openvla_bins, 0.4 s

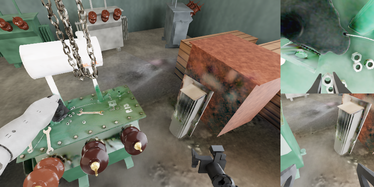R 289 267 643, -2 -35 93, 100 1 3, 89. L -504 159 884, -28 52 80, 60 -56 57, 16. Base. Camera 775, 1 -72 -69

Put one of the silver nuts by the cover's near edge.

128 128 128 128 128 128 252 129 133 129 126 128 129 0 128 128 128
